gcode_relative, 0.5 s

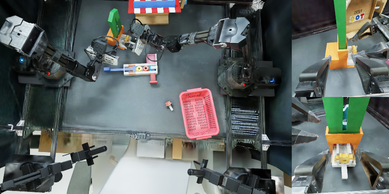R 161 106 78, 29 87 -41, 95 -32 1, 58. L 119 174 108, 90 -29 -31, -31 -95 -2, 45. Camera -311 -21 1048, 18 1 -98, 6 -100 0

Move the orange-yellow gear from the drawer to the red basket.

T1 G91 G1 X1.2 Y0.6 Z-12.8 A0.0 B0.0 C0.0 S58.3
T2 G91 G1 X0.3 Y0.7 Z-1.8 A0.6 B0.0 C0.5 S45.4
